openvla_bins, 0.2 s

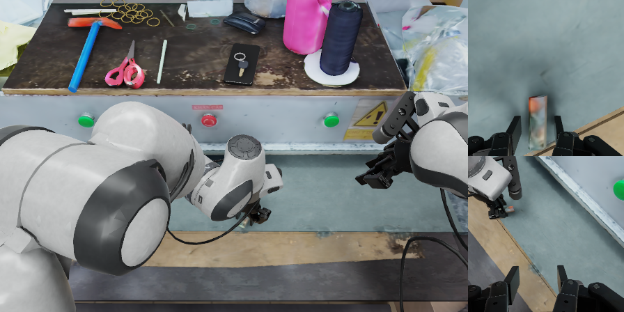R 285 34 770, -35 31 88, 62 -63 47, 44. L 32 173 1007, 4 55 84, 88 37 -28, 40. Camera 933, 0 -59 -80

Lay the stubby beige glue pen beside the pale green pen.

128 128 128 128 128 128 126 128 128 128 128 128 128 113
